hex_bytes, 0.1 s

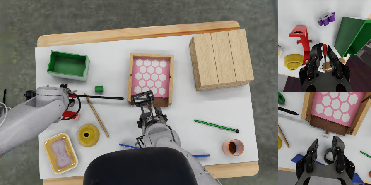R 38 1300 143, -13 87 48, 97 0 26, 45. L -258 1292 210, 2 97 26, 6 -26 96, 13. Camera 1345, 0 99 17, 100 0 0

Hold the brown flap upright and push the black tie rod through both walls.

800800800800800800A137F781181B800800800FFF
